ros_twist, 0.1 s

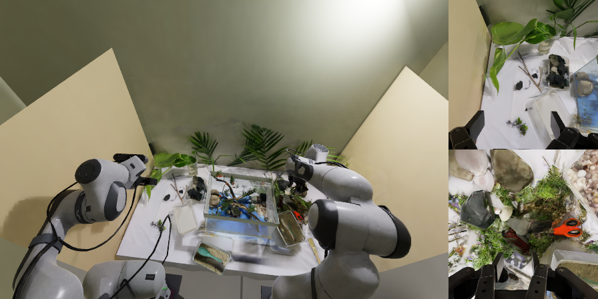R 545 -385 162, -3 7 -100, -87 -48 0, 43. L 349 373 389, 47 0 -88, 4 -100 3, 88. Camera -73 -5 1109, 68 4 -73, 10 -99 3

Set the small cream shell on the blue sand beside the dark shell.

right_twist: {linear: {x: 0.069, y: -0.059, z: -0.108}, angular: {x: 0.13, y: 0.00, z: -0.45}}
right_gripper: {position: 0.043}
left_twist: {linear: {x: 0.000, y: 0.000, z: 0.000}, angular: {x: 0.00, y: 0.00, z: 0.00}}
left_gripper: {position: 0.088}
